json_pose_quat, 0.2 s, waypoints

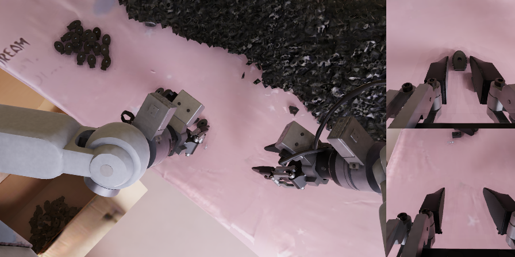R 501 -113 40, -5 71 -71, 100 8 0, 46. L 506 26 10, 70 -5 -71, -7 -100 -1, 26. Camera 88 -255 973, 37 27 -89, 58 -81 0
{"right": {"position": [0.501, -0.113, 0.040], "rotation": [0.281, -0.628, -0.677, -0.261], "gripper": 0.046}, "left": {"position": [0.506, 0.026, 0.010], "rotation": [0.011, 0.924, -0.034, 0.381], "gripper": 0.026}}

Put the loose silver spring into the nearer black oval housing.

{"right": {"position": [0.500, -0.113, 0.040]}, "left": {"position": [0.507, 0.024, 0.011], "rotation": [0.011, 0.922, -0.034, 0.385], "gripper": 0.030}}
